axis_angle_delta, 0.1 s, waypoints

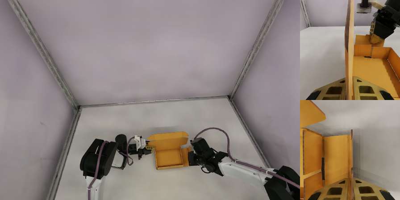R 297 -160 44, 49 16 -86, 4 -99 -16, 1. L 355 42 73, 6 -100 -5, -100 -6 -2, 1. Camera -41 63 884, 68 -2 -73, -7 -100 -3

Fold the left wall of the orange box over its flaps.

right position: 1.0 2.4 2.4; rotation: -0.89 -0.46 0.07 10.6; gripper: 0.0
left position: 0.0 0.0 -0.9; rotation: 0.39 0.78 0.48 2.5; gripper: 0.0
